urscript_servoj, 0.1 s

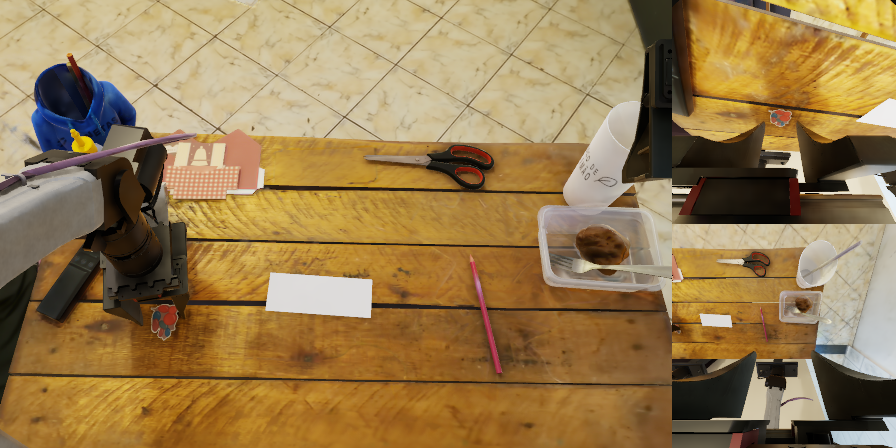R joints -12 86 110 -87 -6 -10, 274 -308 308, 47 1 -88, -1 -100 -1, 87. L joints -8 99 58 -50 0 -18, 247 215 24, -1 -1 -100, 17 -99 0, 50. Camera 12 0 698, 47 -2 -88, -1 -100 1
servoj([-0.2101, 1.4953, 1.9225, -1.5231, -0.1040, -0.1763]) # right
rq_move(0) # right
servoj([-0.1361, 1.7271, 1.0203, -0.8714, 0.0041, -0.3086]) # left
rq_move(107) # left

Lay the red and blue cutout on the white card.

servoj([-0.1319, 1.7396, 1.0008, -0.8435, 0.0040, -0.3043]) # left
rq_move(110) # left
